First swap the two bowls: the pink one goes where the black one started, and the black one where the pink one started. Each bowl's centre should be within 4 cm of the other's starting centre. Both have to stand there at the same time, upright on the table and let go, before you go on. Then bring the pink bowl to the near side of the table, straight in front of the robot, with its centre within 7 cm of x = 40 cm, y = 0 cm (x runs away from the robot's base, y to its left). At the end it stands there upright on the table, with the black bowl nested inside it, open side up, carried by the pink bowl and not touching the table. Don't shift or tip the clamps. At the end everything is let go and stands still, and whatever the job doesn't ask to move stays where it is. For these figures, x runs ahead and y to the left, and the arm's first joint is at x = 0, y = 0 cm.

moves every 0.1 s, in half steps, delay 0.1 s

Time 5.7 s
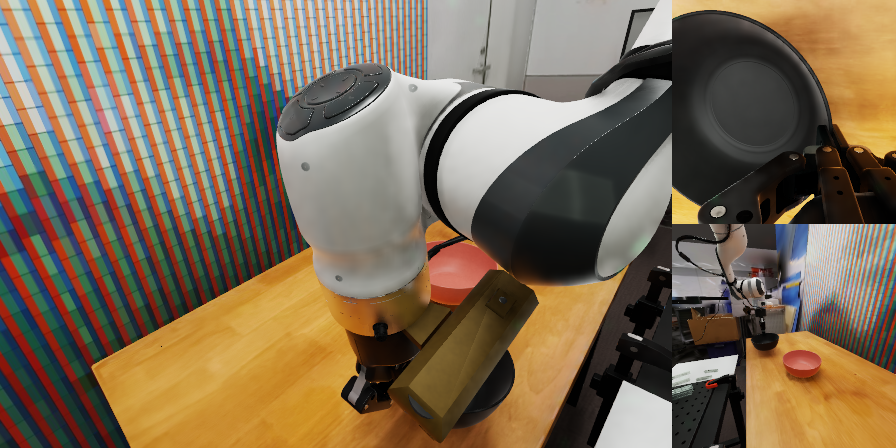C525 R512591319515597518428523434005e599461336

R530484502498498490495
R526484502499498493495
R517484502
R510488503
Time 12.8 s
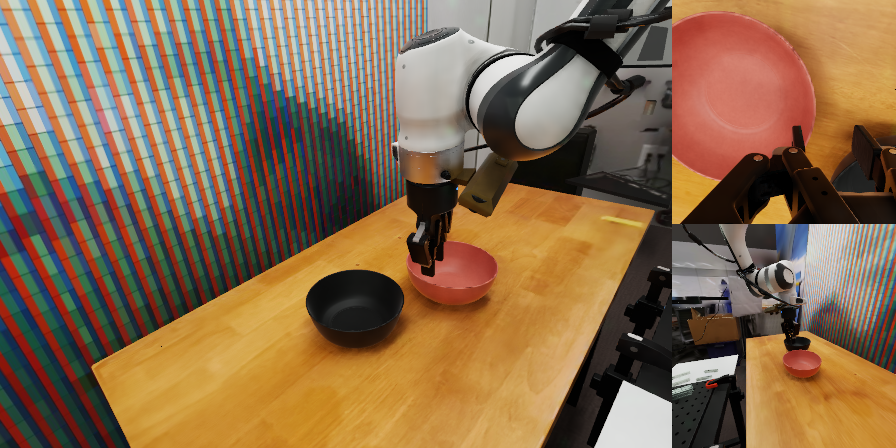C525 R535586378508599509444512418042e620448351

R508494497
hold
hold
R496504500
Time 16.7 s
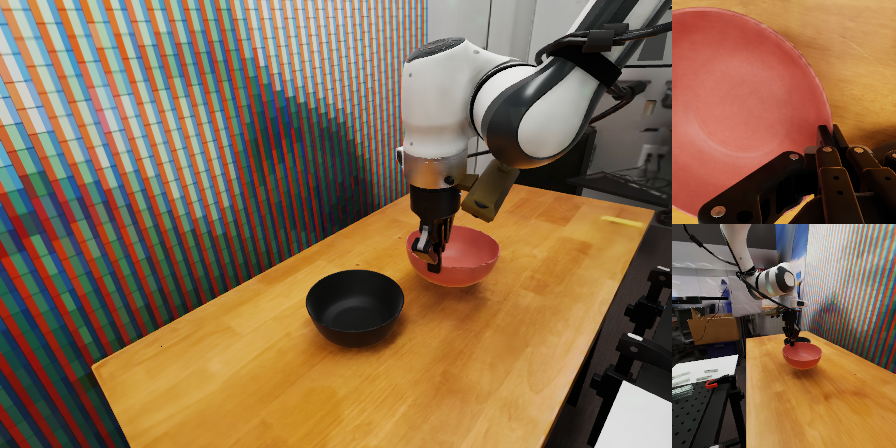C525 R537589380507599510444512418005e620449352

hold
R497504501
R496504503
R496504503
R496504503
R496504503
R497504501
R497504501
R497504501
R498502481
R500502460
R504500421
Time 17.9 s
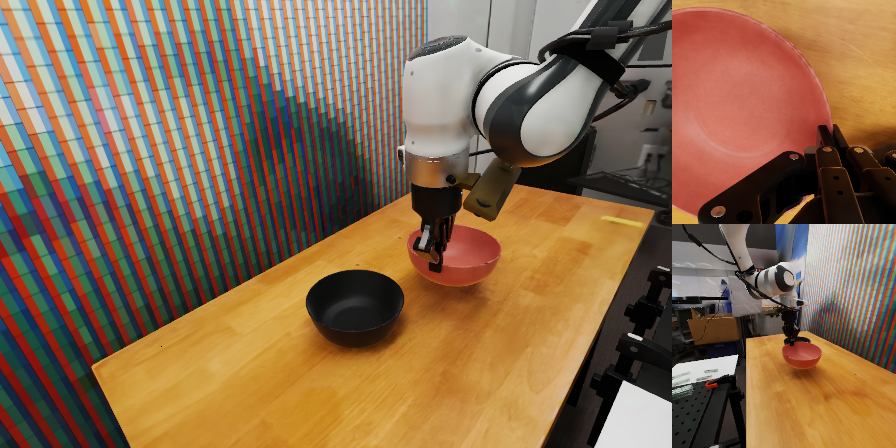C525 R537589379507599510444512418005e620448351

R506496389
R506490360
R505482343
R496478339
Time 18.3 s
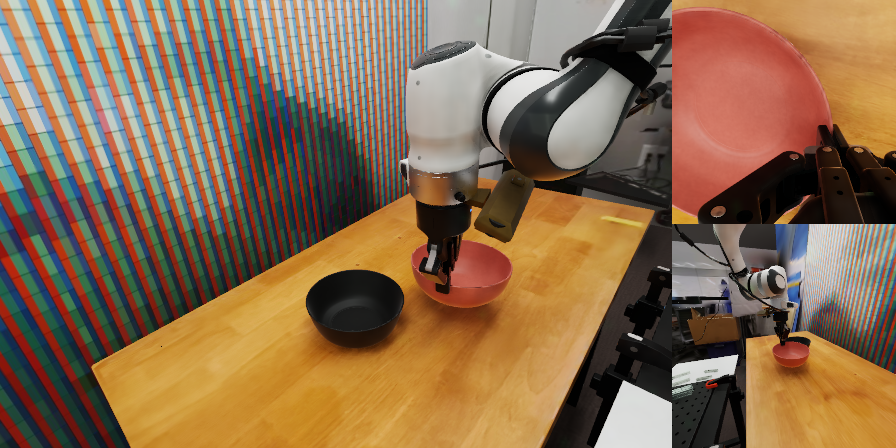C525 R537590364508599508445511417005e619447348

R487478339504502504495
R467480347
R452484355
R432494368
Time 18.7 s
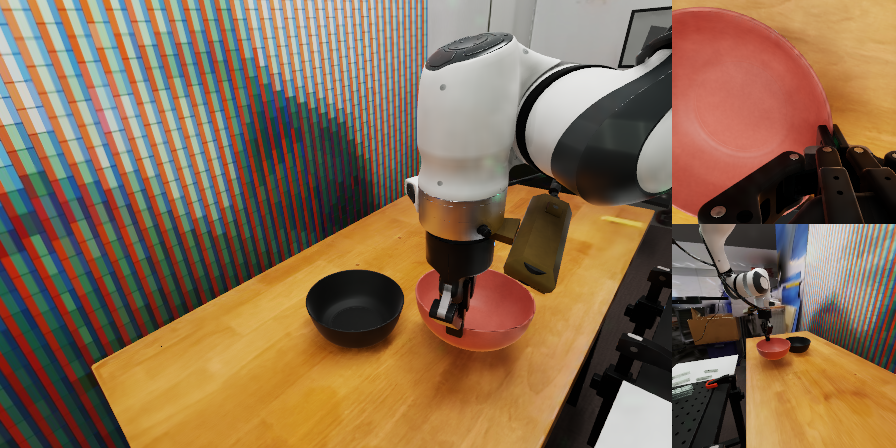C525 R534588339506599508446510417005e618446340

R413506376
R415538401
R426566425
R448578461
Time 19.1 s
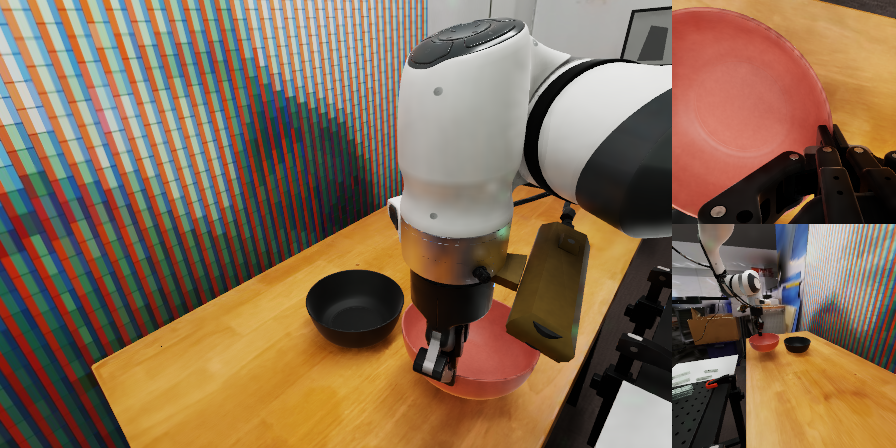C525 R524588320505599509445510417005e612449336

R465578485
R476558499
R479538503
R480520499
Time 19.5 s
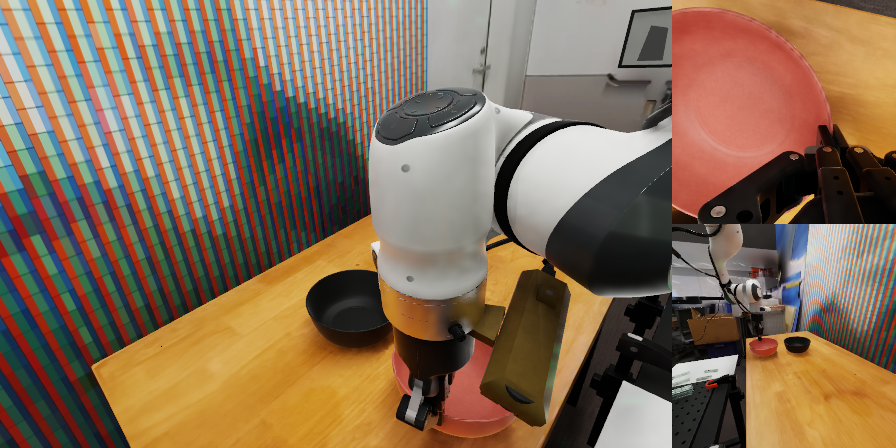C525 R521597317508599508445511417005e604456337

R481510497
R484506496504502504537
R485508495504502504537
R487508496503502504536
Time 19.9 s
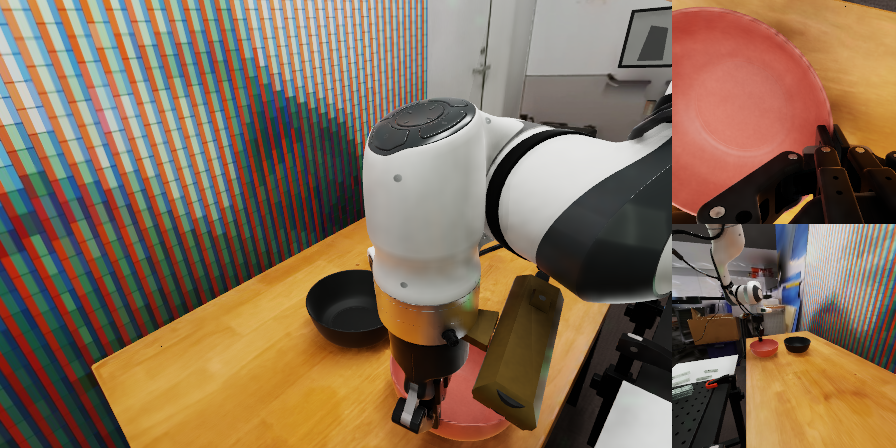C525 R520598317508599508444511418011e602457337

R490510497503500504527
R493510496501500503517
R494508499499500502508
R496504498
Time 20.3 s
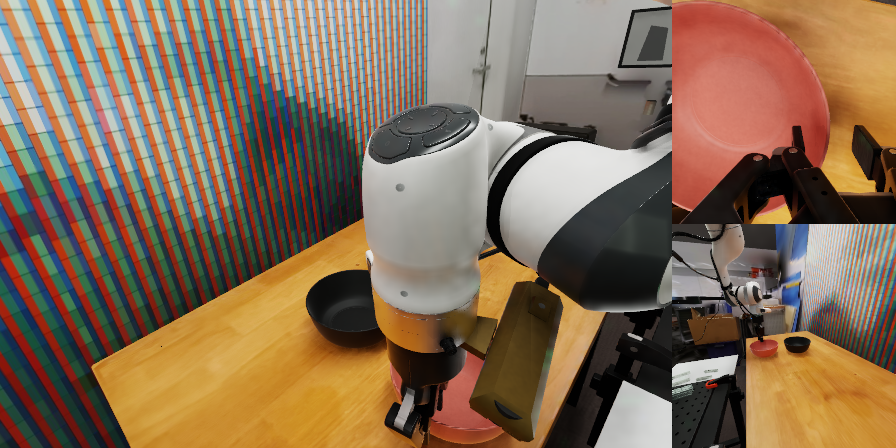C525 R519599317507599510444512418042e602458336

hold
hold
hold
hold
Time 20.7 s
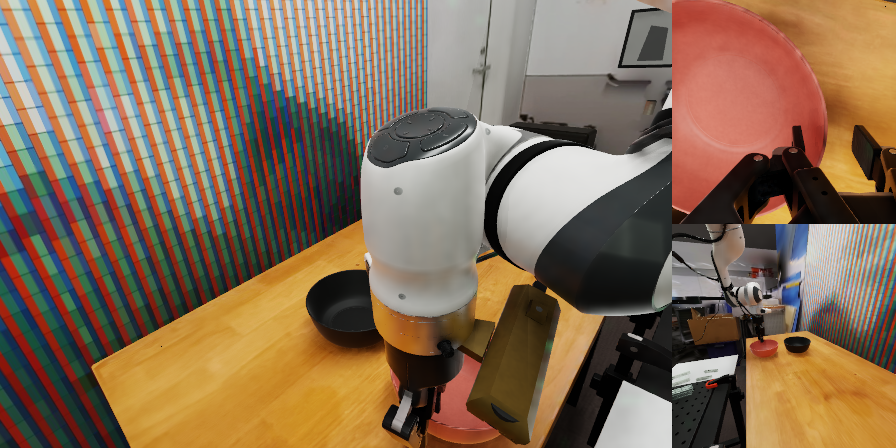C525 R519600317507599509444511418042e601458336

hold
R501474498
R499450497
R487412509504500497500
R478380521505500494500
R454394564510500489500
R432420600511498487500
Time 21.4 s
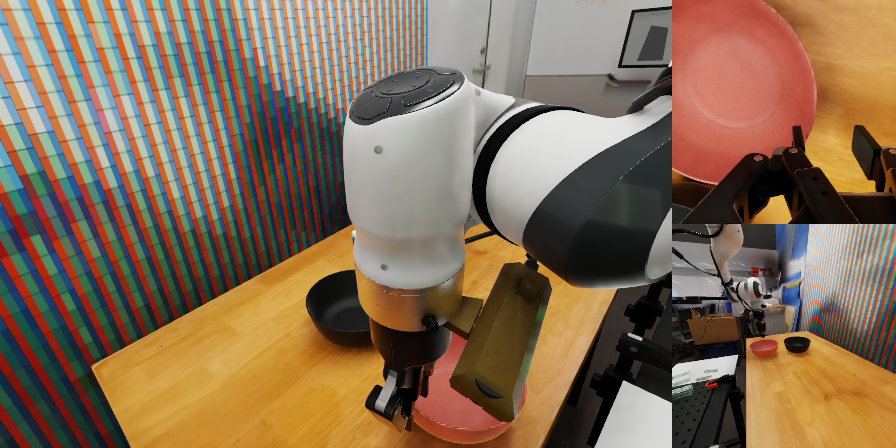C525 R514591318505599511443512419042e603457336

R417462626510498485500
R406496638509500482500
R402520632508500484500
R400530624507498486500
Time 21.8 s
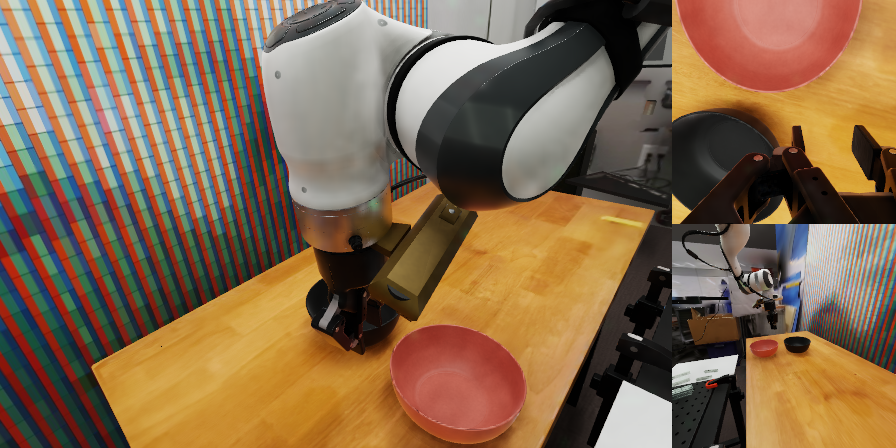C525 R502581337509598518443520420042e601460338

R412530599504496487500
R425522579504496488500
R451514545502496492500
R470506519502496492500
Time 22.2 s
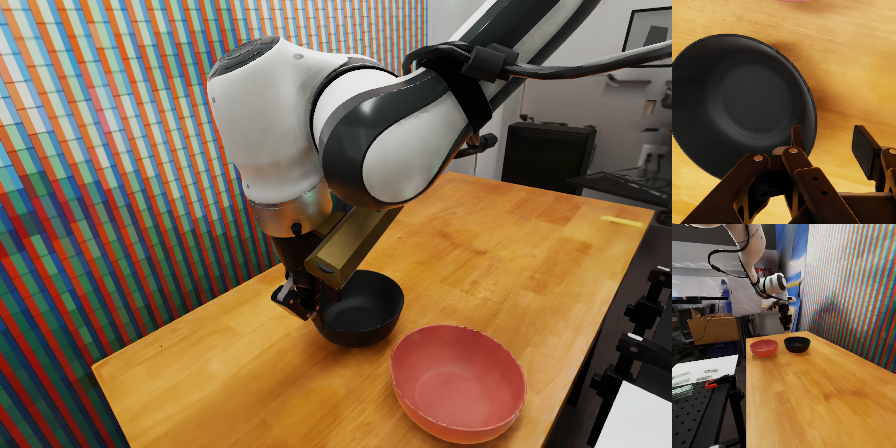C525 R490585353512597520444523421042e592472342

R489500504502496492500
R499496497502496492500
R503494499501498494500
R506494501501498494500
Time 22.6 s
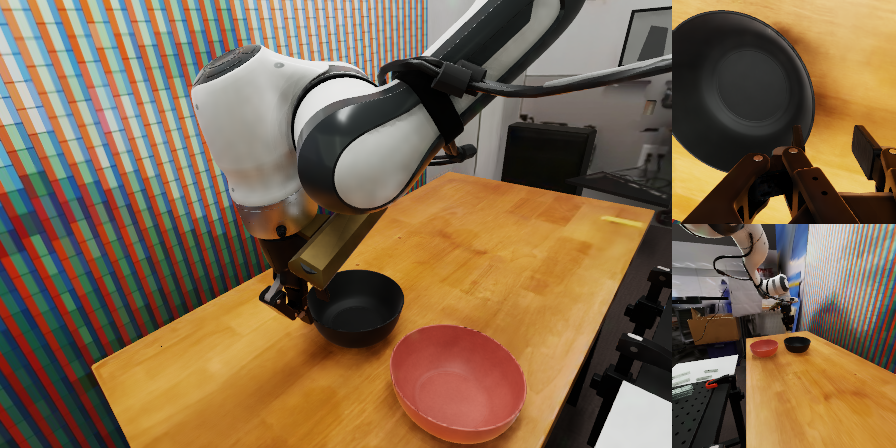C525 R487586354512597521444524421042e589476342

R505496503501498494500
R504500502
hold
hold
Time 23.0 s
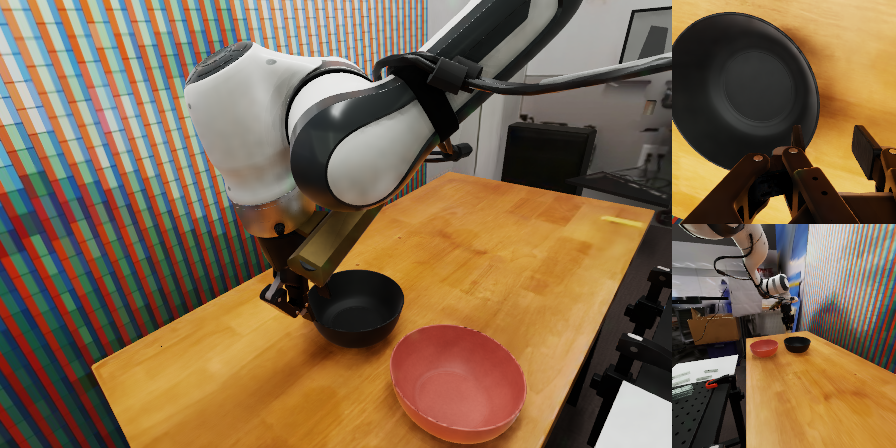C525 R487585355515597522445526420042e589477341

hold
hold
hold
hold
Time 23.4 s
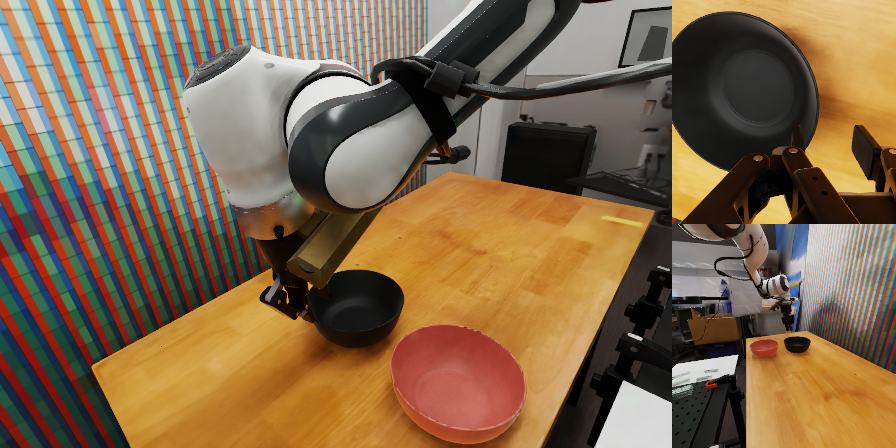C525 R487586355515596522446526420042e588478341

R505524503
R511550510
R513574513
R512590517
R505570512
R501550507499498506460
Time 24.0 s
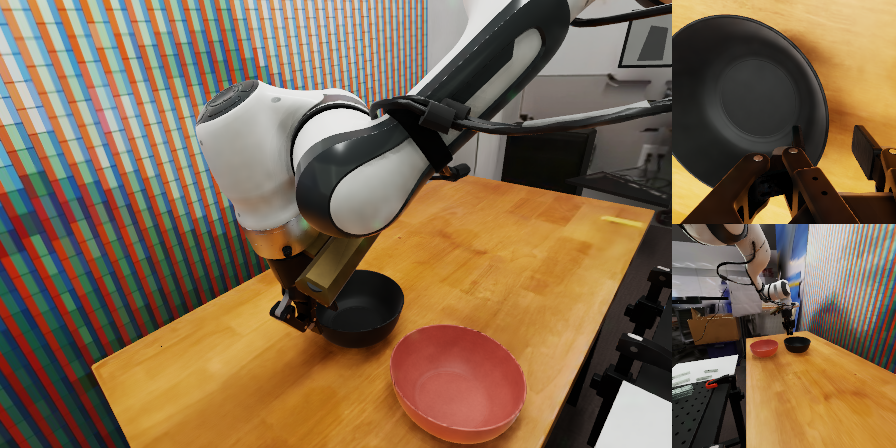C525 R489595357518596521446527421042e587481342

R498528504501498507460
R495512502501498507461
R496504503501498507471
R497504501501498507481
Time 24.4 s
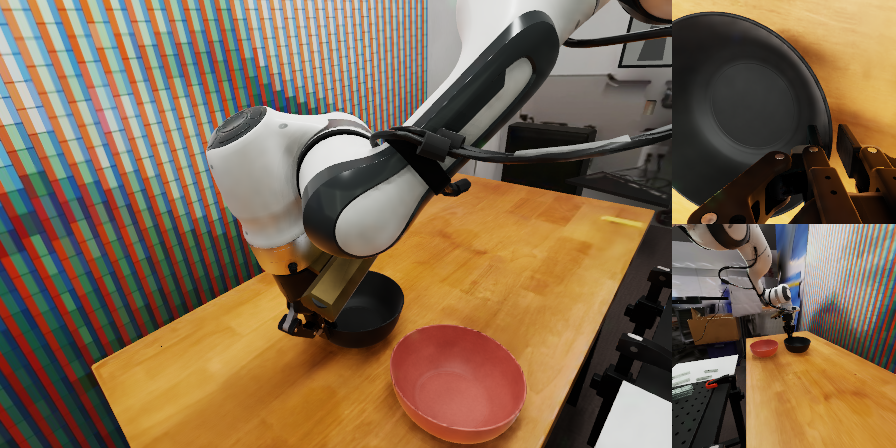C525 R490599358517596520446527420015e586483343

R497504501502498505490
R497504501502498505495
R497504501502498505495
R499484502500500504495
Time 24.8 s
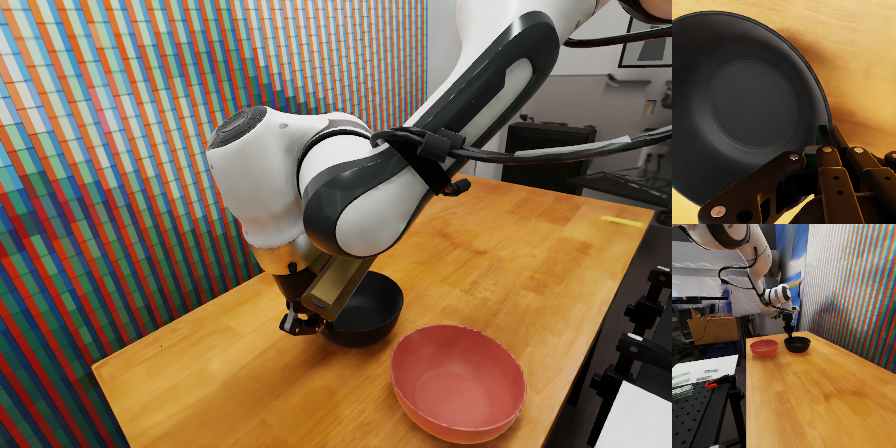C525 R489599358517596521446527420005e586483343

R502464501
R503438499
R504416500
R510426498
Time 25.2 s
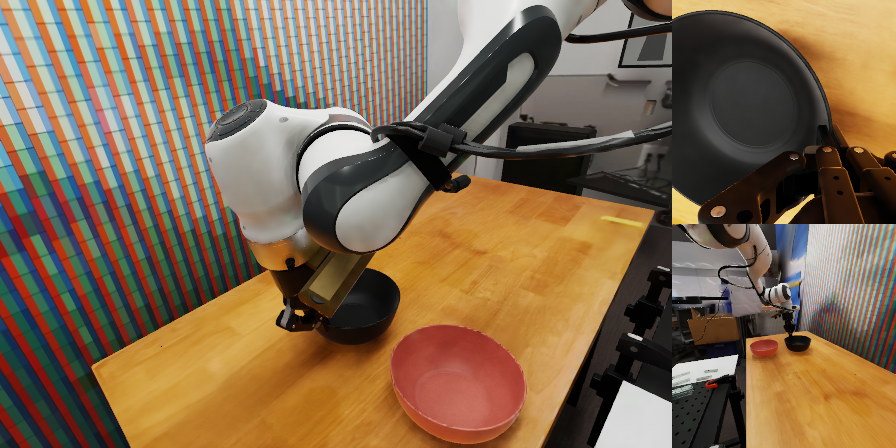C525 R488597358515597521446526420005e587482343

R518446496
R524470492
R527484491496500496495
R524488492496500496495
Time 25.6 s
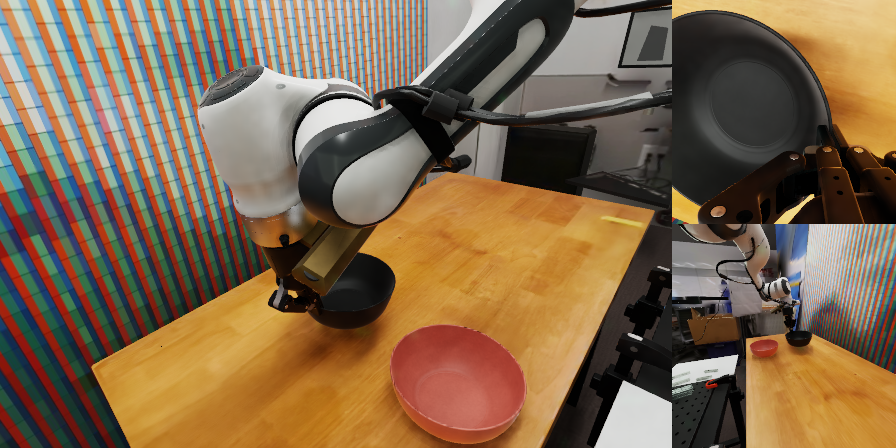C525 R486590359513597523445526420005e588479342

R521486493496502496495
R518484496
R513486497
R508492497
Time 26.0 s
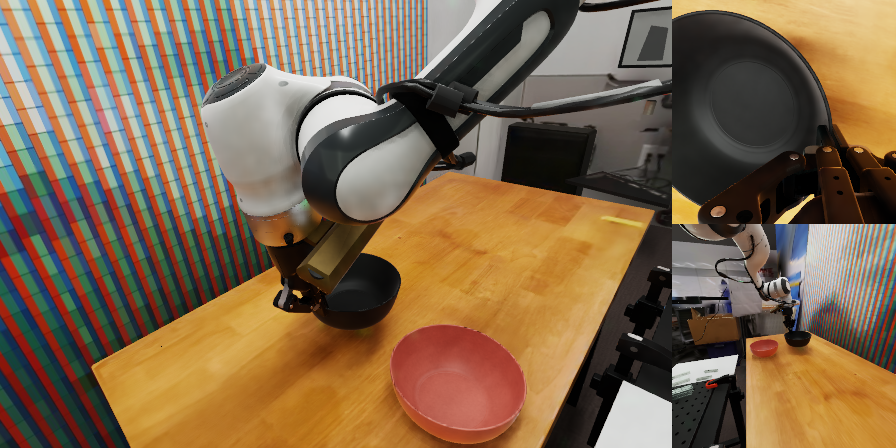C525 R489589358514597521445526420005e589477342

R505498498
hold
R498504499
R497504501
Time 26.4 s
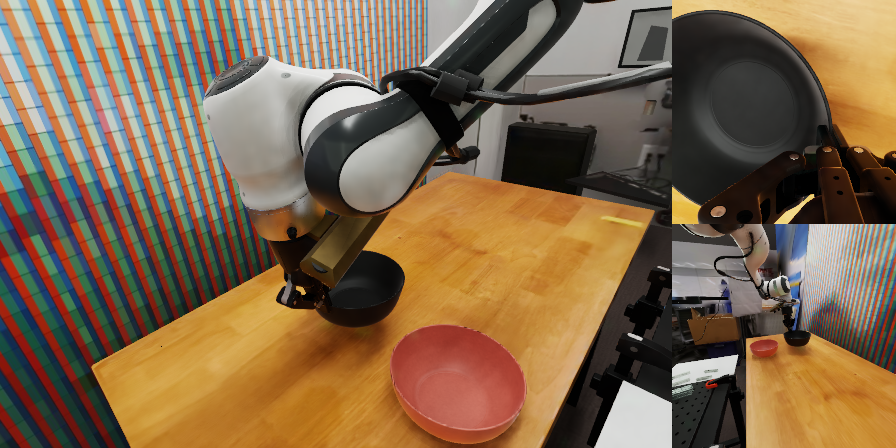C525 R490588358515597521445526420005e590476343

R496502500
R495502502
R495502502
R495502502
R495502502
R495502502
R513502509
R531500518
R563500534
R589496545
R615492556
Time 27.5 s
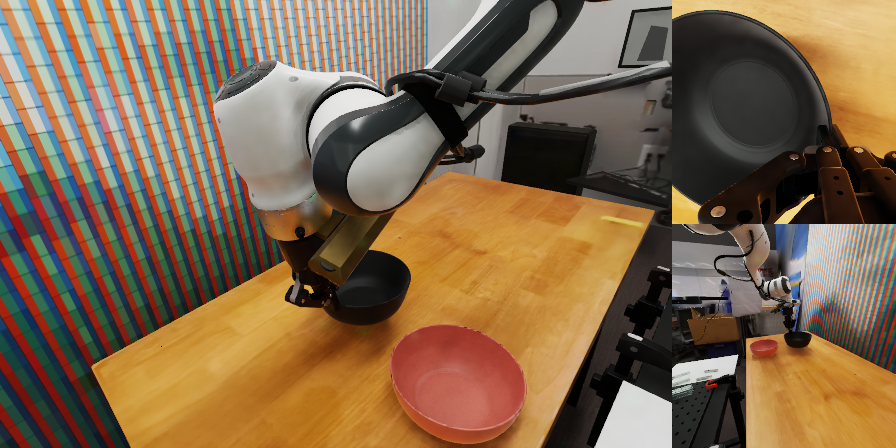C525 R494590360517597520445526421005e592474344

R637486562
R651486565503496504495
R658486564503496504495
R657494561502494505495
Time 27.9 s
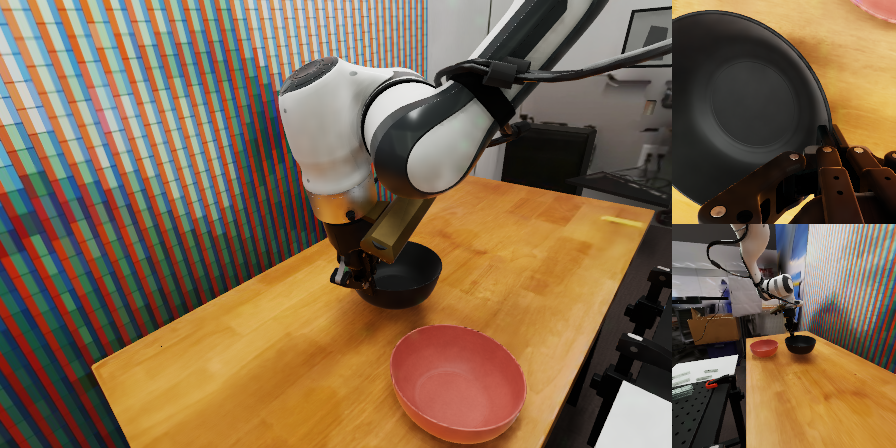C525 R510590370517597519444526421005e600464348

R654502559502494505495
R631520548502494505495
R605536537504494504495
R564542519504494504495
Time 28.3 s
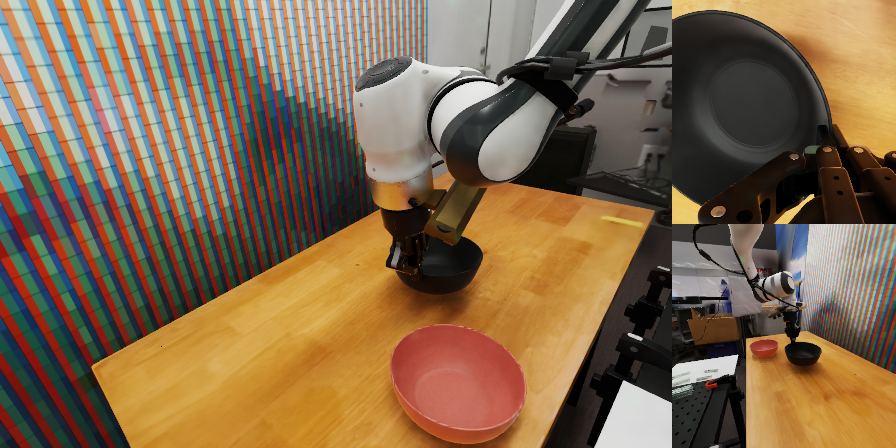C525 R531592380517597519444526421005e610455350

R531542505504494506495
R510528498504496506495
R496520498504498506495
R492514498504498506495
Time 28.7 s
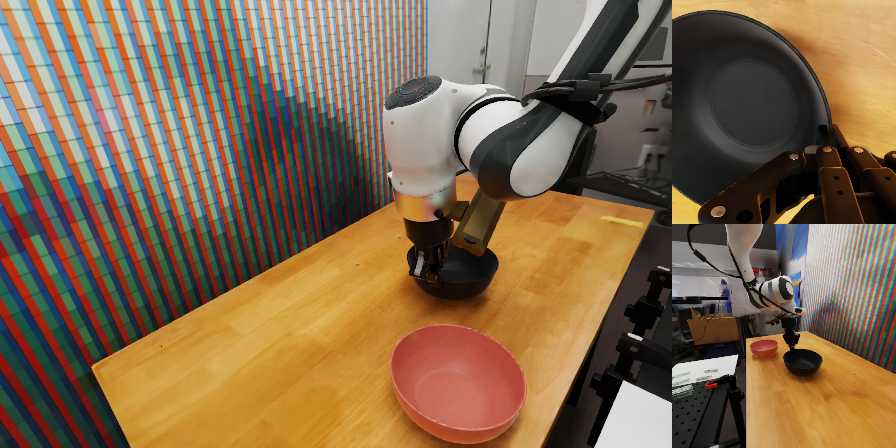C525 R538598381517597519446526420005e611454350

R491510500504498506495
R490510502504498506537
R490510502504500506537
R490510502504500506535
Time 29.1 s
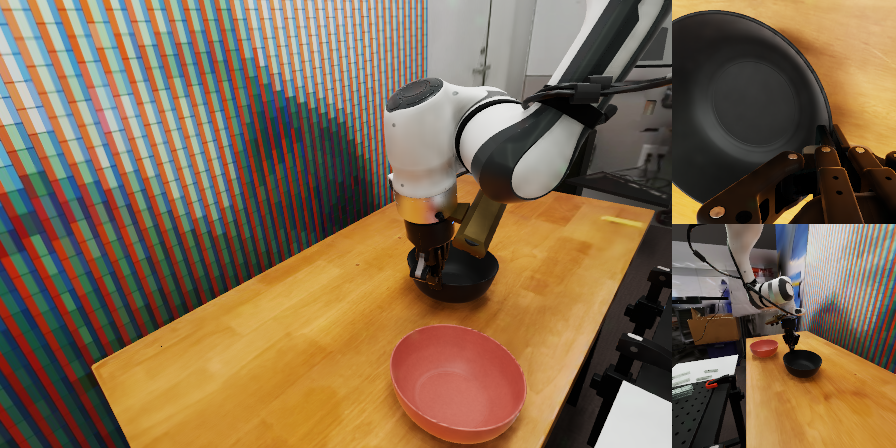C525 R538598381517597519446526420011e611454350

R491510500504500506527
R494510499503500504517
R496508498501500503508
R498504499
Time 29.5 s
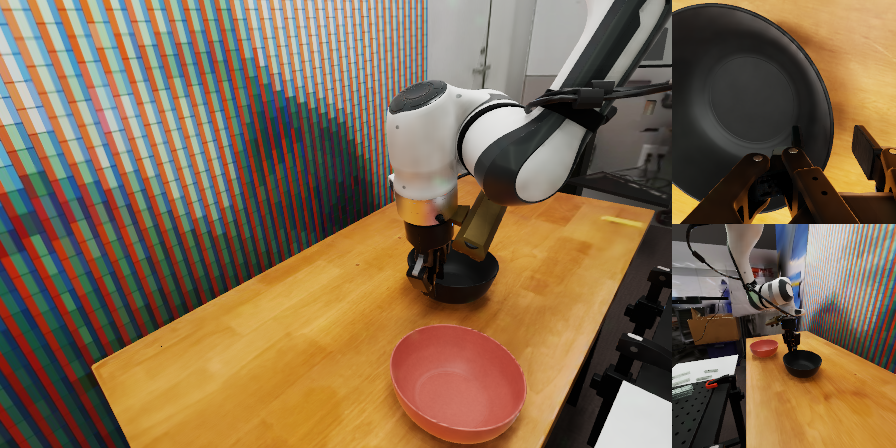C525 R537599381515597520445525420042e611454351

hold
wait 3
R498478495
R494456490
R487424473
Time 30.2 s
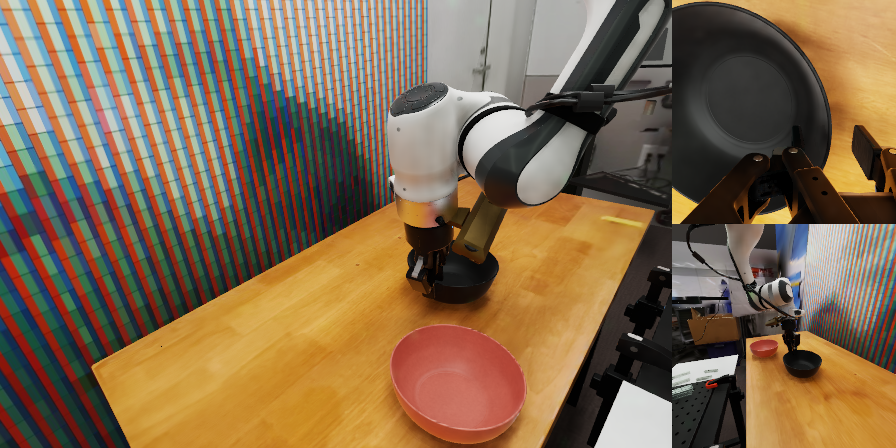C525 R537599381514597520445525420042e611454350

R483394458497500501500
R480396419496500500500
R479406386494498499500
R482440357490498497500
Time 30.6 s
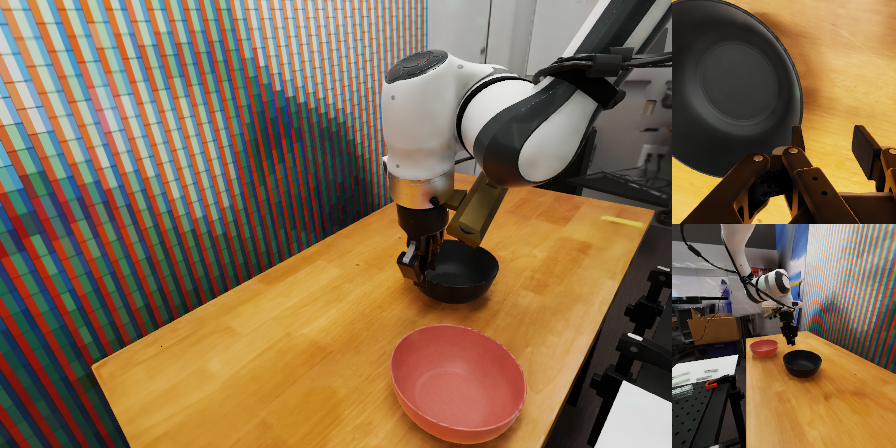C525 R531589375511597520444523420042e614450346

R487468343489500499500
R488488342487502498500
R488496346489502499500
R484498349489502499500
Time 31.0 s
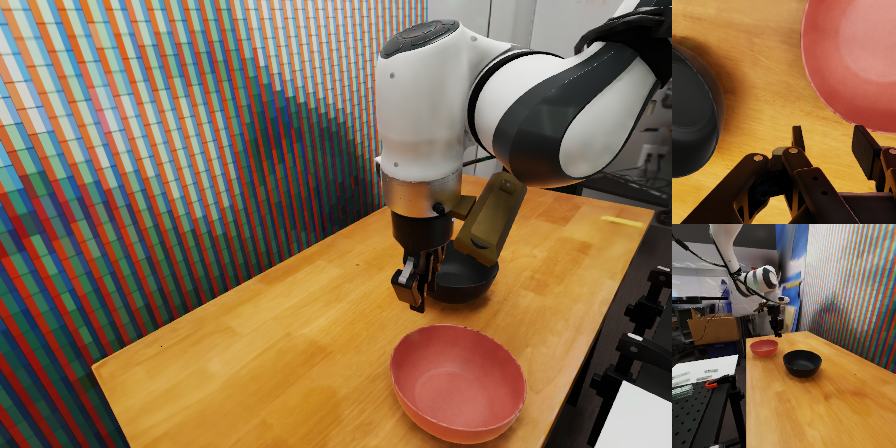C525 R526585352508598516445518418042e615448340

R480498349488504501500
R476502356489504499500
R473504363489504499500
R472506387492504498500
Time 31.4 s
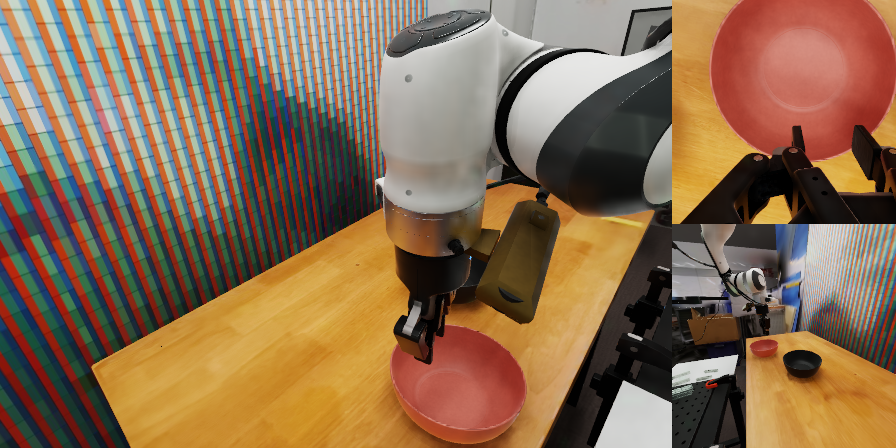C525 R523584330505599513445514418042e613448334

R473506406493504496500
R482504442496504496500
R488502470496502494500
R495500488496502494500
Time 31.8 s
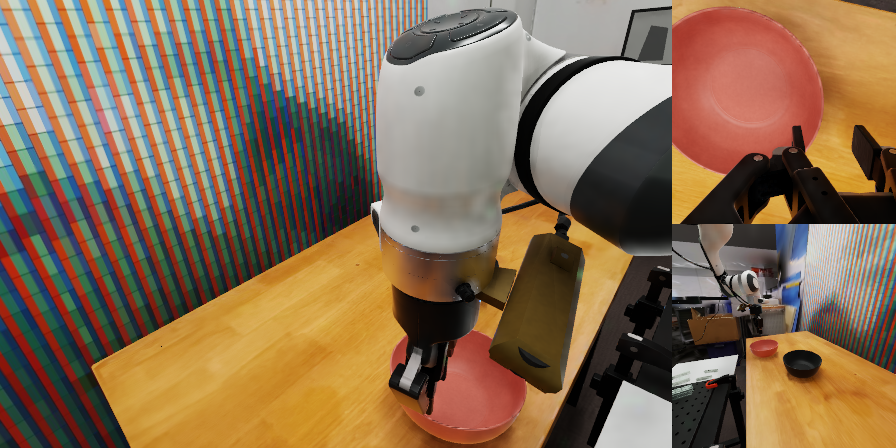C525 R519586316504599511445511418042e610450331

R499496497497502492500
R501496498497502492500
R501496498497502492500
R500496496498502495500
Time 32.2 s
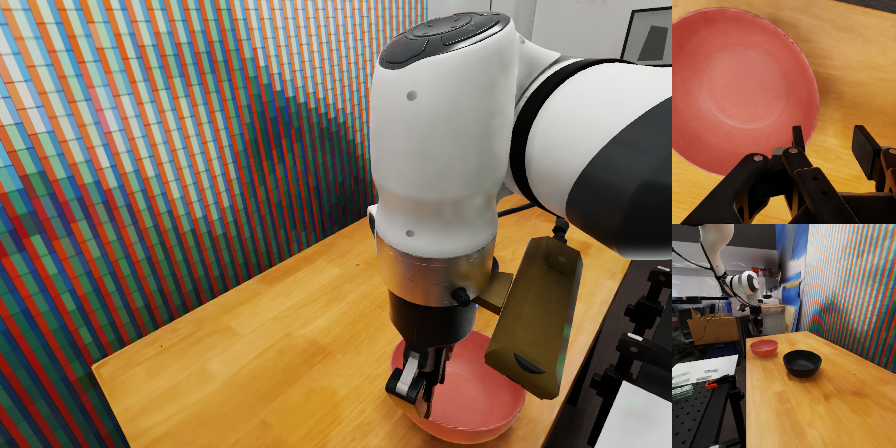C525 R519586316505599511444512418042e609451331

R500498496
hold
hold
hold
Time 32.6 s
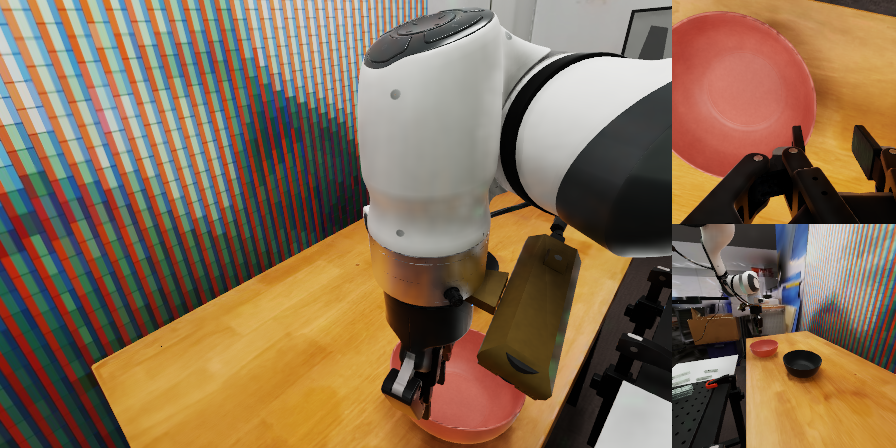C525 R519585315507599510443512418042e608451331

hold
hold
hold
hold
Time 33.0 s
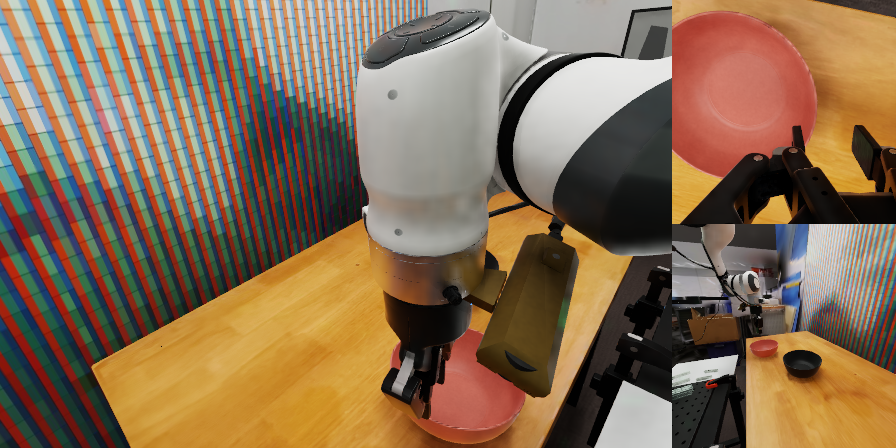C525 R519585315507599510444512418042e608452332

hold
R504526502
R504554504
R505578507
R503594513
R497580510502500505460
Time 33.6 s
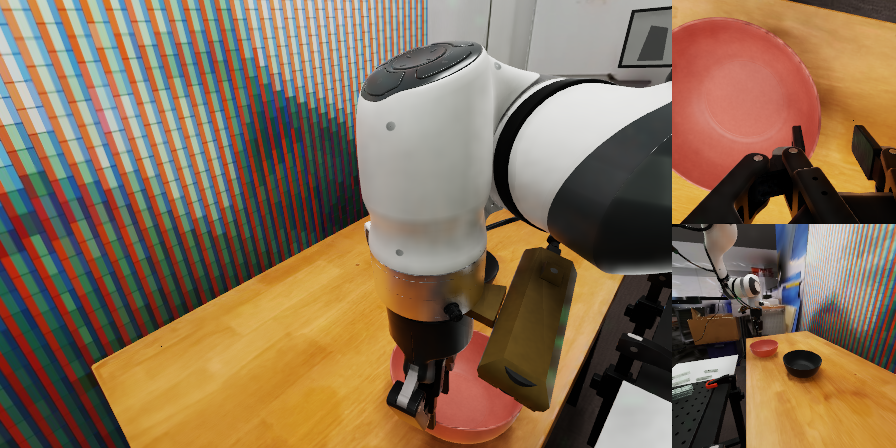C525 R520591316509599509444512418042e606454333

R495560506502500505460
R490532502503502508461
R487512500504502509471
R486502502504502509480
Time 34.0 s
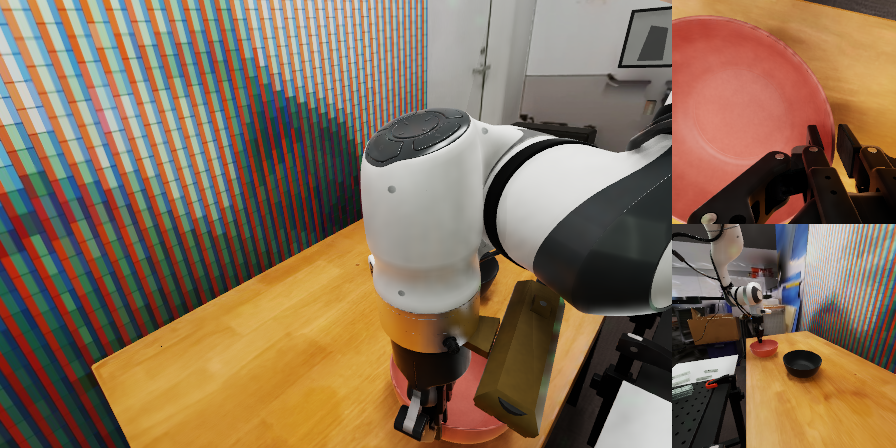C525 R522600317510599507445512417015e602458335

R486500502505502507490
R488502501505502507495
R488502501505502507495
R488480501505500507495
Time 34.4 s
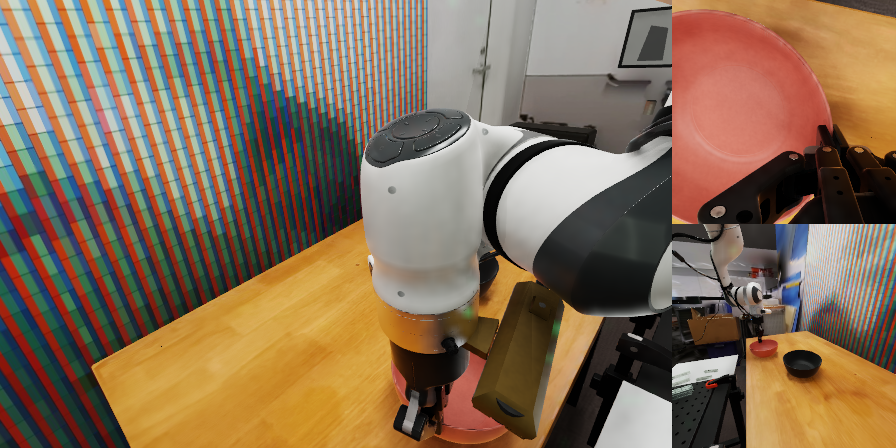C525 R521600317510599508444512418005e602458334

R491456500504500506495
R496416503
R502382505
R512370504
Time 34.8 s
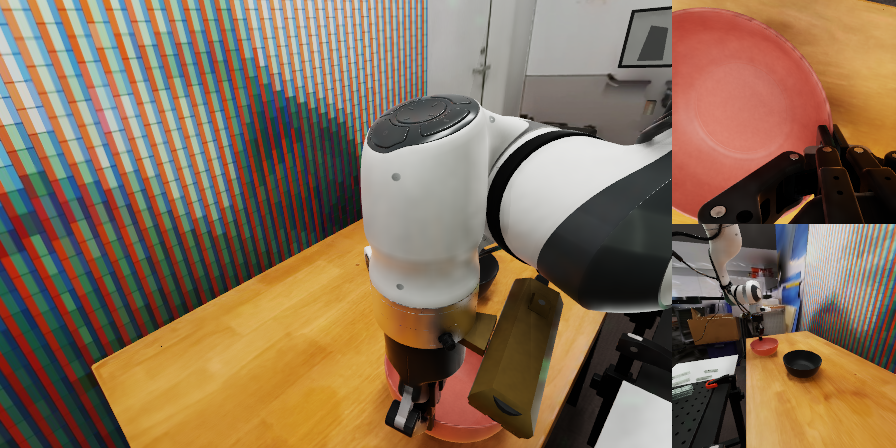C525 R518596316506599509444511418005e603456333

R523370503
R529408505499498493495
R532446507499498493495
R532476507497498492495
